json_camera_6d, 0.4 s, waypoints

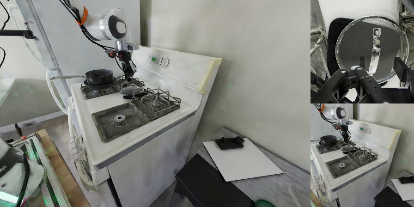R -182 -163 706, 0 86 50, -47 -45 76, 50. Camera 353, 5 -85 -53
{"arm": {"position": [-0.182, -0.163, 0.706], "rotation": [-0.884, 0.234, -0.404, -0.467, -0.447, 0.763], "gripper": 0.050}}

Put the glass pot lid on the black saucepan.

{"arm": {"position": [-0.168, -0.156, 0.719], "rotation": [-0.902, 0.229, -0.366, -0.431, -0.433, 0.791], "gripper": 0.050}}
